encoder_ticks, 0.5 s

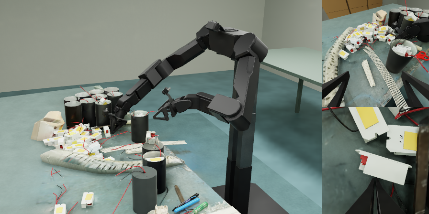R joints -49 26 75 -52 -68 -11 37, 581 -215 14, 45 12 -89, 26 -97 0, 3. L joints 40 -39 -83 119 47 45 -22, 409 62 202, 76 -48 -44, -54 -84 -1, 98. Camera 965 1698 866, -31 -89 -34, -94 33 0
1494,2349,2896,1452,1272,1919,2464,3,2506,1605,1106,3397,2583,2558,1799,98

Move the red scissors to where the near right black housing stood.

1489,2343,2894,1463,1272,1927,2467,3,2483,1600,1118,3414,2564,2596,1792,100
